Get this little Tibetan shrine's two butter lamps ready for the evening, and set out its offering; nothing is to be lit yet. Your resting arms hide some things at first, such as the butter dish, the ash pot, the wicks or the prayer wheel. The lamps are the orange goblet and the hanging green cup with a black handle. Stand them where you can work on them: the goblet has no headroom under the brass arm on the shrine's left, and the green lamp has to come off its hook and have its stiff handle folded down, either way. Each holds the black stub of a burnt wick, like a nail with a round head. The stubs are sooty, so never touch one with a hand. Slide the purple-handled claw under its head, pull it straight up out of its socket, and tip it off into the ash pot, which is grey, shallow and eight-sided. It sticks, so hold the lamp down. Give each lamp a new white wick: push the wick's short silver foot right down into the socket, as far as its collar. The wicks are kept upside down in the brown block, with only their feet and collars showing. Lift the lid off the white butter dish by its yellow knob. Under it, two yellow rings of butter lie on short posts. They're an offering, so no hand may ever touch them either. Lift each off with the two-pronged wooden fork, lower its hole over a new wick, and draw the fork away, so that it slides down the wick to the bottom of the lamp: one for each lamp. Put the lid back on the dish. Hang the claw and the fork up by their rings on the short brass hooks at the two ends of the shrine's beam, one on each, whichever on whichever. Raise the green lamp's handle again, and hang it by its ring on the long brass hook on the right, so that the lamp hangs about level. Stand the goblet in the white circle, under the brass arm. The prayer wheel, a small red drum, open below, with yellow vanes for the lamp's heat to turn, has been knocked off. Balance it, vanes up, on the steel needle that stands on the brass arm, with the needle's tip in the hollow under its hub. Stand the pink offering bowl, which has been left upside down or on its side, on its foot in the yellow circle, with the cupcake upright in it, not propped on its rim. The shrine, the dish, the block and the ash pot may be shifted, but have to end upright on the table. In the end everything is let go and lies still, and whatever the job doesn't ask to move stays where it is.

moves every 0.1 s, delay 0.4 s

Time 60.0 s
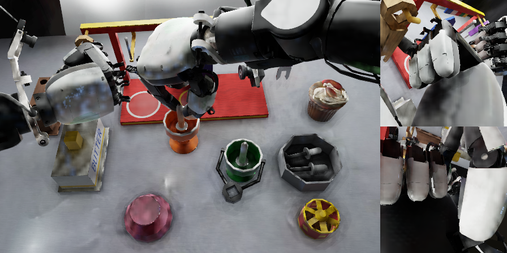C555 R491598326473586458584500445006 L450598353497572570600499505017

R504511495499498497498
R504511495499498498498
R504511495
R504511495
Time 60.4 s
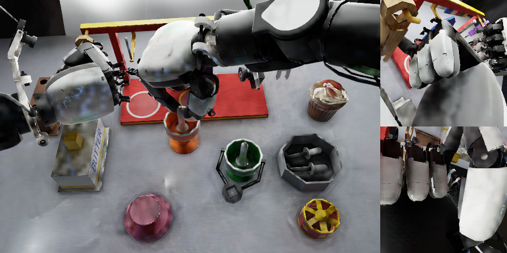C555 R491599326473586457584499446006 L450598353497572570600499505017

R504511495
R504511494499499497498
R505515493499498496498
R507518492500497496498
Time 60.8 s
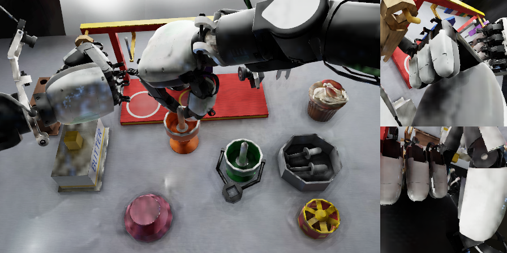C555 R491599326473586457584500446006 L450598353497572570600499505017

R507517492499497496498
R507517492499498496498
R507517493499498496498
R506517492499498496498
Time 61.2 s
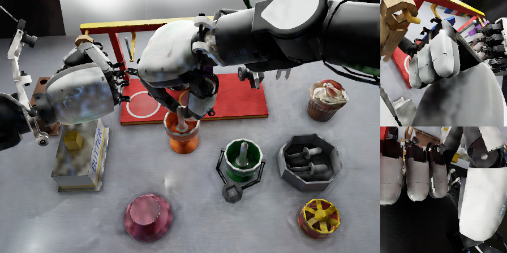C555 R491599326473586457584500446006 L450598353497572570600499505017

R507517492499498496498
R507517492499498496498
R506517492499498496498
R507517492499498496498
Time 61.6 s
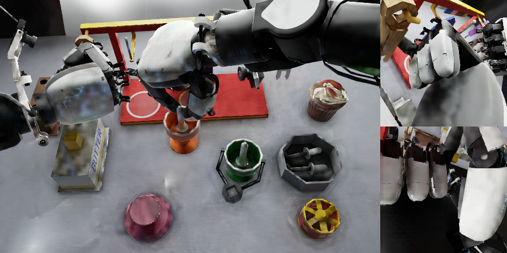C555 R491599326473586457585500447006 L450598353497572570600499505017

R506517492499498496498 L500496498
R507517492499498496498 L500492497
R504510495499499498498 L501492492
R502503498500499499498 L500492488
R502502499500499499530 L500494482
R501500500500500500530 L501494477
R501500500500500500522 L500491475498499498490
R500498501500500500515 L496488476495496496490
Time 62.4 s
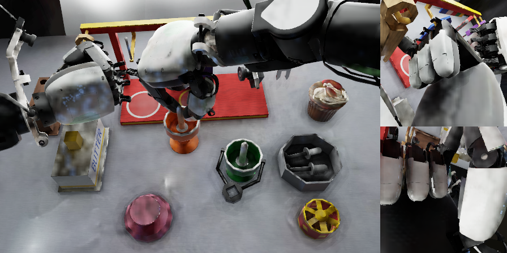C555 R491599326473586457584500446006 L451595351497571570600499506017

R501495501500500500510 L491485480493494493490
R502492502500500500507 L487483484492492492490
R502480504501500500506 L484481484490490490490
R502471505501500500505 L482481482488488488490
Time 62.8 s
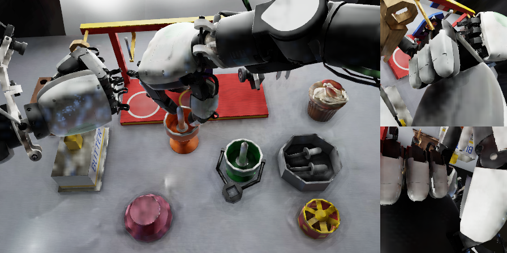C555 R491600326474586457585499447021 L451592344498572569600497507017

R501468507504498500505 L475484476484484483490
R500470507506497500500 L469487471481481480490
R490476502510491499505 L466495468479480480490
R480479497515486498505 L468502469479480479490
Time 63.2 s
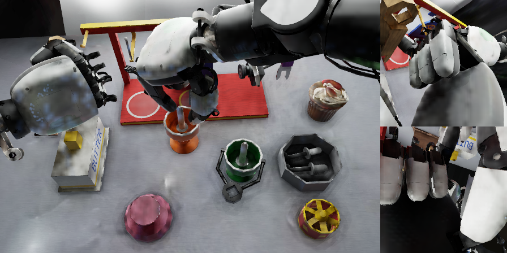C555 R491596326474586455585498447025 L446587338500581559597485521017

R459484490523478496508 L470511471479479479490
R440488484529470495508 L472516473479479480490
R427497477527470495511 L475522473479480480490
R425505474522473495509 L476525475479480480490
